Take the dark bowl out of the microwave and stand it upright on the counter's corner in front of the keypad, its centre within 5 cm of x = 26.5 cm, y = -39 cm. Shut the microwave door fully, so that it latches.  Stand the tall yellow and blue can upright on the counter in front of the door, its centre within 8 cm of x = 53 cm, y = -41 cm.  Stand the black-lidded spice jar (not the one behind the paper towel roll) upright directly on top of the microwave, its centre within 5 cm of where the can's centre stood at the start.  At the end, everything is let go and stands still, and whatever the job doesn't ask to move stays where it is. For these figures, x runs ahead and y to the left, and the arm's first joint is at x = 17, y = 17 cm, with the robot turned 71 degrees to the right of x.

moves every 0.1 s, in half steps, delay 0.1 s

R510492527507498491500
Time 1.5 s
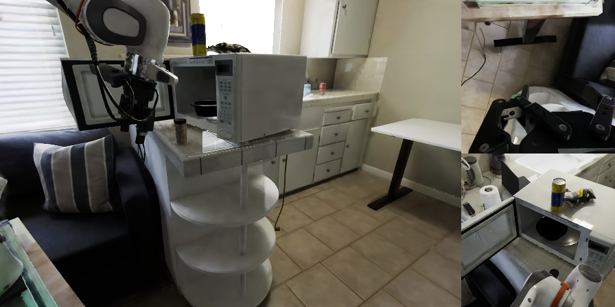C521 R429549402470595496431481570088e364442331

R520486551515496479500
R526478575520496471500
R524472585523494468500
R522468588525496466500
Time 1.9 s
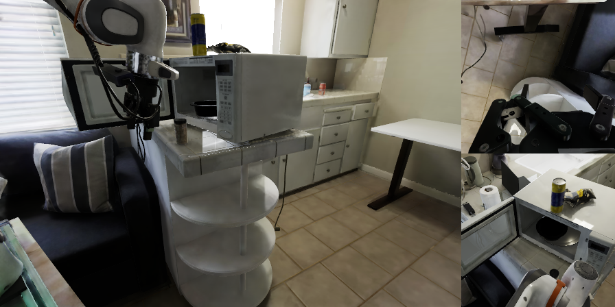C521 R433548410479598501428483567088e364442331

R522466586525498466500
R523468581527498465500
R523468579525498466500
R523470579525498466500
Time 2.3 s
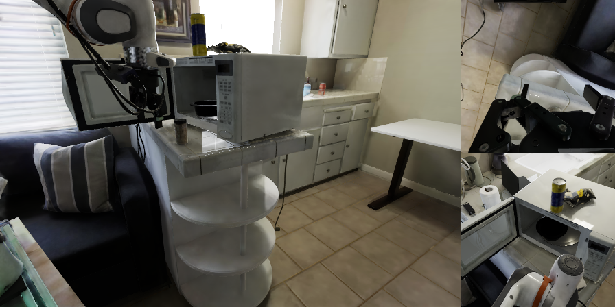C521 R438543424495599514423488563088e362443330

R525470579525496466500
R514478552516498475500
R513480546515498477500
R517480546515498477500
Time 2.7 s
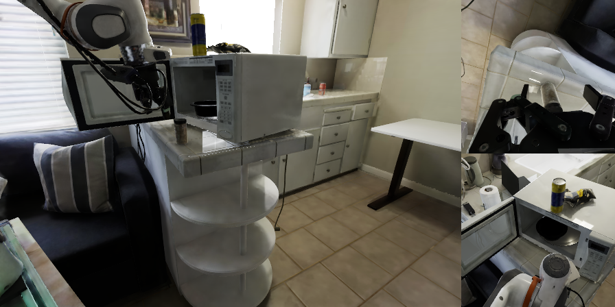C521 R441540435509596525421492560088e362443331

R518480548515498477500
R512488535510500484500
R509492531508500487500
R511492529508500487500
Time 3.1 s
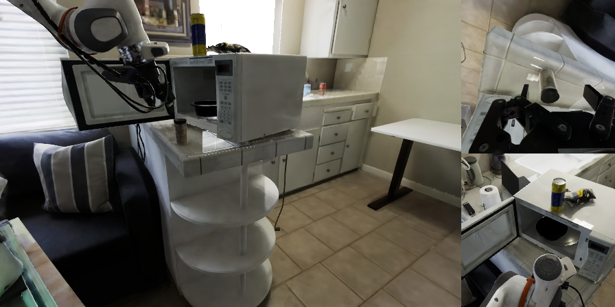C521 R444537441518593532419495559088e361443331

R511494529508500487500
R508494527506500489500
R508496525507500491500
R510494523505500491500
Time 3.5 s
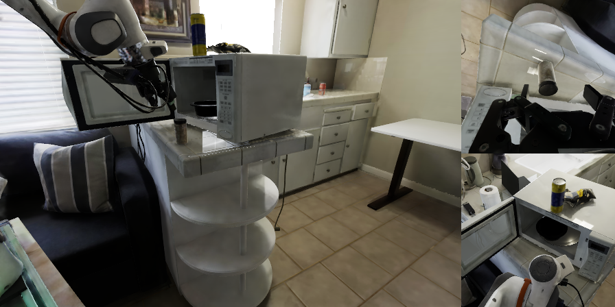C521 R445536445522591535419497558088e362442332

R509494521505500491500
R509494521505500491500
R509496517505500493500
R506498511503500493500
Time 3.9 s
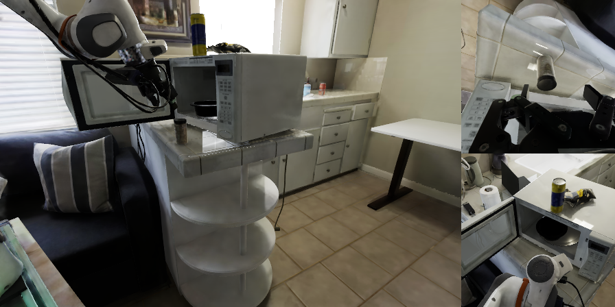C521 R445535447525589538418499558088e362442333

R505500505
R503500504
R503500504
R503500504
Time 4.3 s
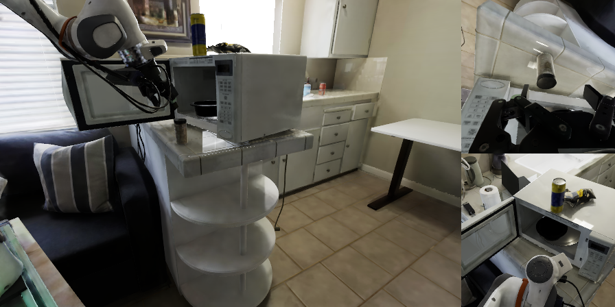C521 R446535448526589538418499557088e362442334

hold
hold
R504500499
R504500497
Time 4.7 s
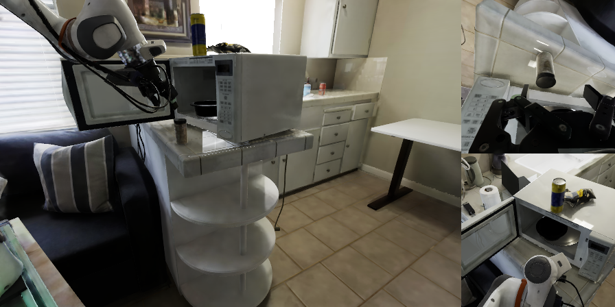C521 R446535449527588539418500558088e362442334

hold
hold
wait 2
R509520509
R517542518
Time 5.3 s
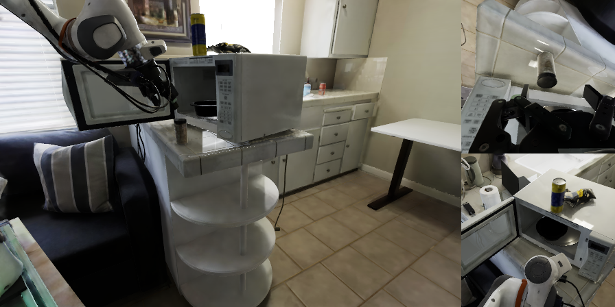C521 R446535448527588538419500558088e363442335

R524562527
R529574532498502502500
R531572532
R531562532
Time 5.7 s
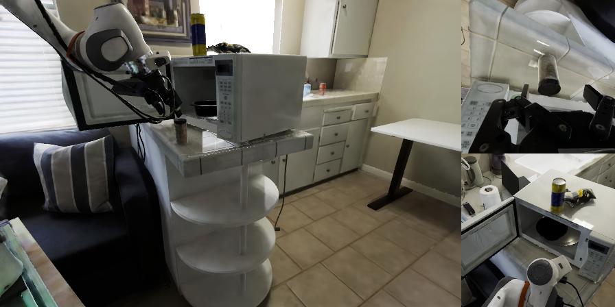C521 R449543451527588538419500558088e367442340

R529548532
R522528525
R520520523
R517514520
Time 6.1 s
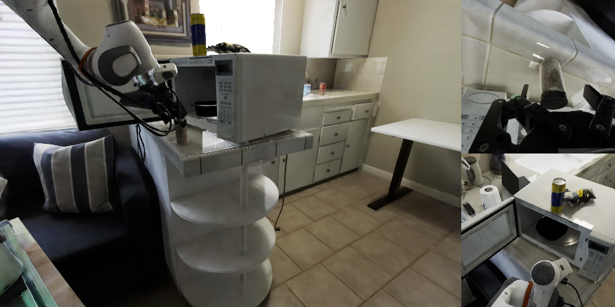C521 R452552453527589538419500559088e373443347

R517514520
R515514518
R515514518
R515514516
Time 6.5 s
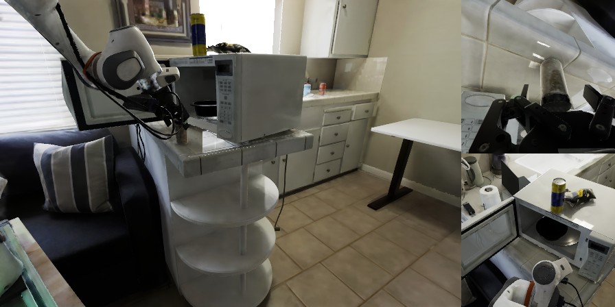C521 R453554455527588538419500559088e375443350

R515514516
R514510514
R512504512
R510500511
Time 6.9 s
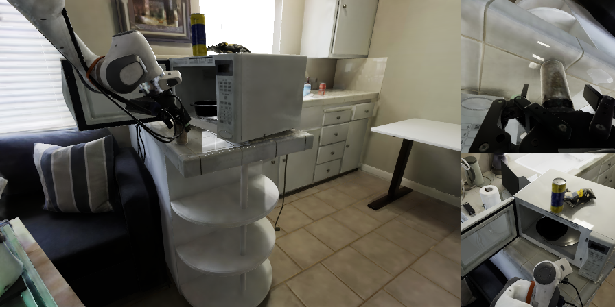C521 R454557456527589538419500559088e377444352

R509496509
R507496507
R507498507
R505500503
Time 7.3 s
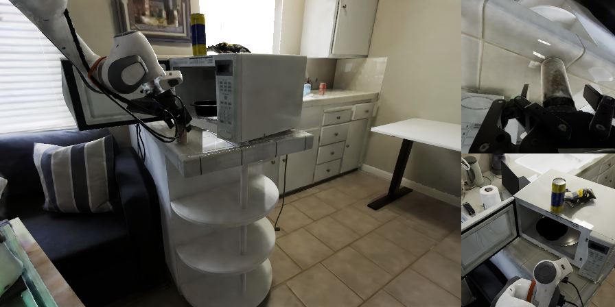C521 R454556457527588538419500559088e377444353

hold
hold
hold
hold
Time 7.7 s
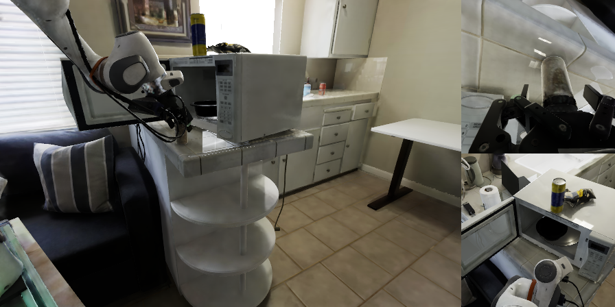C521 R455556457527588538419500559088e378444354

hold
R498500498500502500460
R498500498500502500460
R500500498500500500460
R499500496500500500460
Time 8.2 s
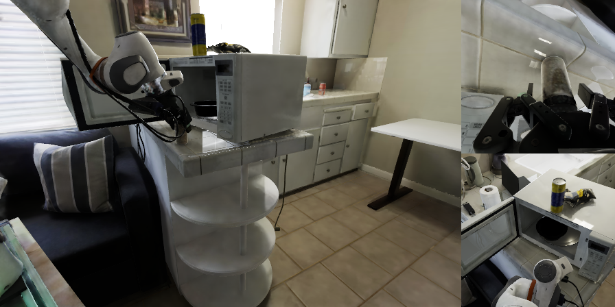C521 R455557458528588538419500559070e378444354

R499500496500500500460
R500500498500500500460
R498500498500500500460
R498500498500500500460
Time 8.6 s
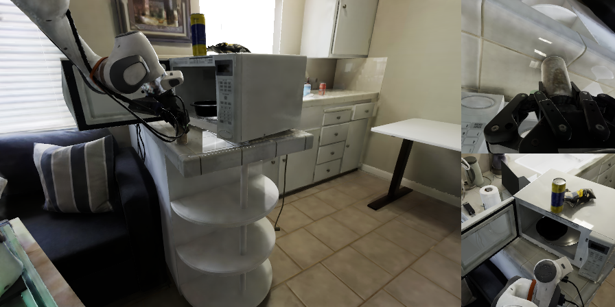C521 R455556457528588538419500559044e378444353

R498500498500500500460
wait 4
R506478487500502500490
R513456478500506500490
R528454457500510500490
R539454441500514500490
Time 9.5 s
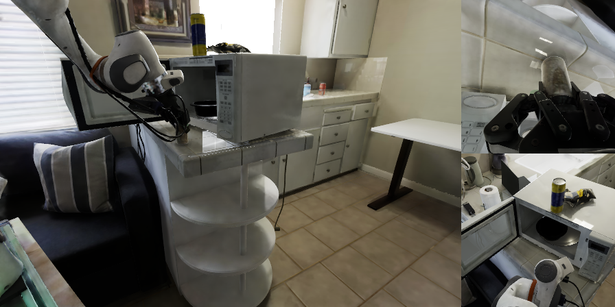C521 R456555456528588538420500560044e377444353

R546466430500516500490
R545478424500518500490
R542486422500518500490
R541488425500518500490
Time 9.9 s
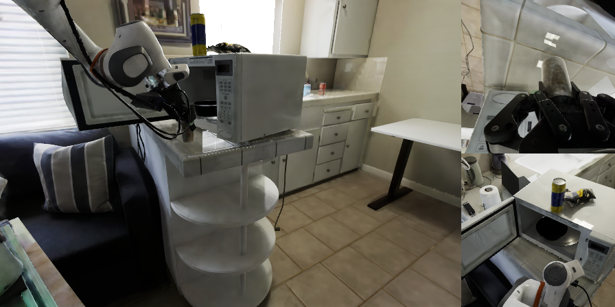C521 R464552447531588535425500567044e376443348

R526488447500512500490
R525490452500510500490
R521492456500510500490
R521494456500510500490
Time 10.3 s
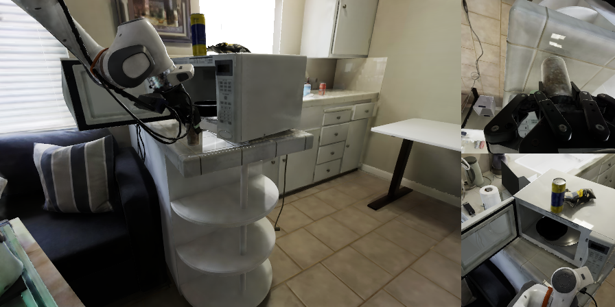C521 R469552438533589533430500571044e375443346

R517492467500508500490
R510500476
R505504483
R504508487502504498490
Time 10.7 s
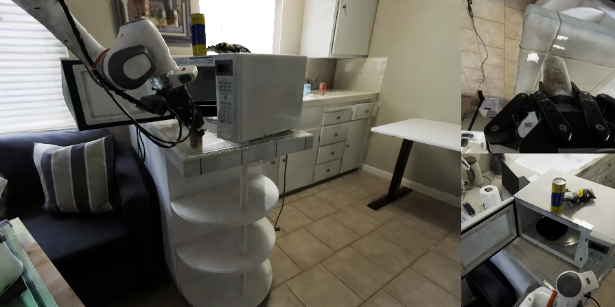C521 R472553434534589531433500574044e376443346

R506508489
R511508492
R511510494
R514512496
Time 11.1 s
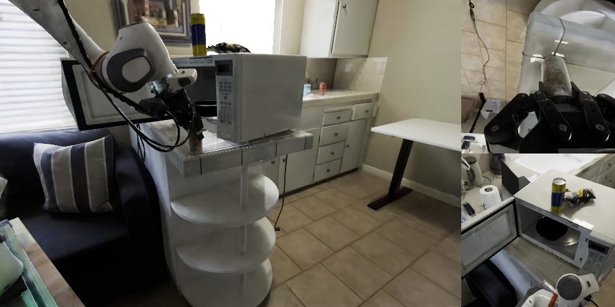C521 R472555432533589530434500575044e376443346

R514510500
R514504502
R512502502
R511502502
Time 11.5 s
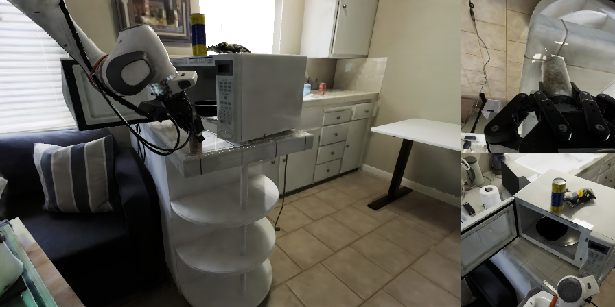C521 R472556431534589530434500575044e376443346

R511502502
R511502502
R509502503
R506502501
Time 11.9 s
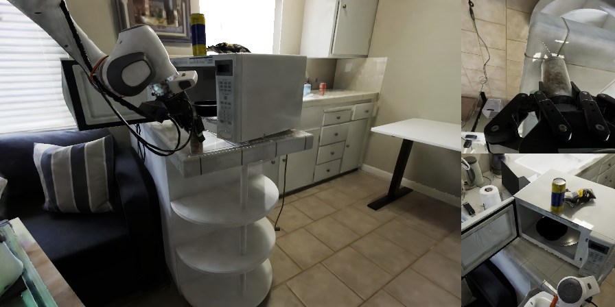C521 R473557431535589531434500575044e377443346

hold
hold
hold
hold
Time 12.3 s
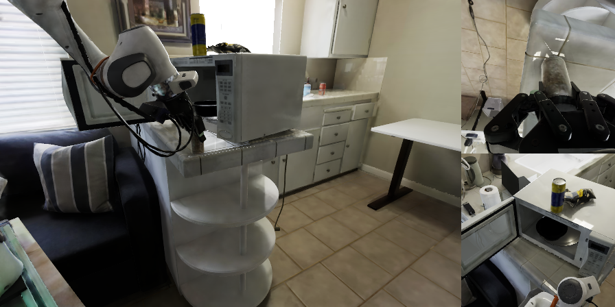C521 R474557431535588531434500575044e377443347

R500500500500500500522
R500500500500502500522
R498500500500502500522
R498498500500502500514
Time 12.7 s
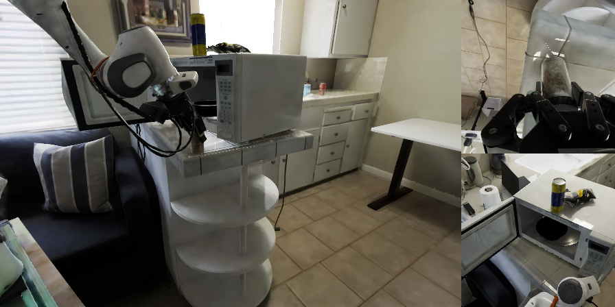C521 R474557431535588531434500575057e377443347

R491472491500502500505
R481450485
R471426480502504502500
R457410474503506504500
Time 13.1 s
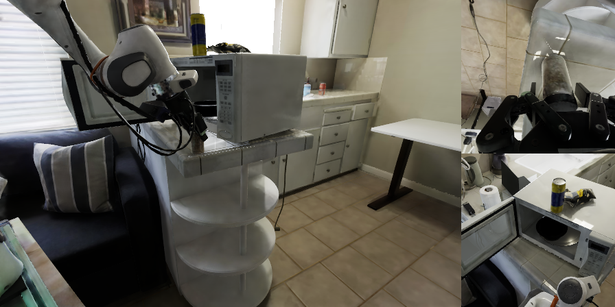C521 R474555431536588531434500575067e376443345

R446410494508512511500
R438420518515520516500
R437442548522526523500
R441462572524532527500
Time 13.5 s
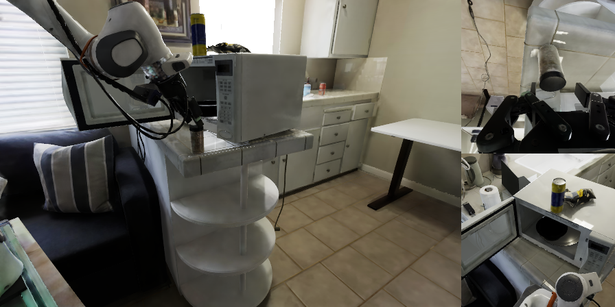C521 R470543431536587534438495579067e369442339

R449476585525534528500
R456482594527536530500
R463486599527536530500
R468488602527536530500
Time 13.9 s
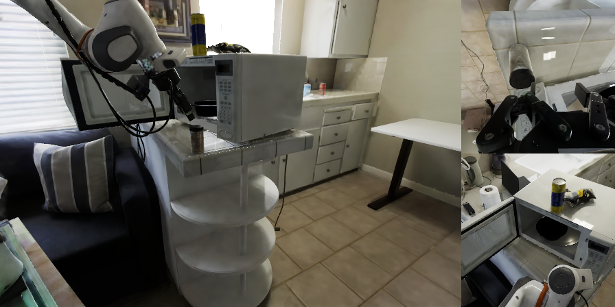C521 R464539442533586540453478586067e368442340

R470488606527536528500
R472486608529536528500
R473486610529536528500
R473486610531536528500
